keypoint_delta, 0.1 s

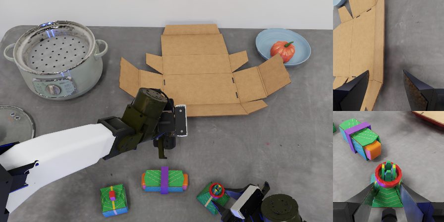R 139 648 200, -57 57 59, 71 -3 71, 37. L 27 600 387, 47 68 55, 6 60 -80, 46. Camera 689, 1 82 57, 100 -1 0

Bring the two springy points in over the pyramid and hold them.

R487495487497489504488492497 L486505506500489520503485506
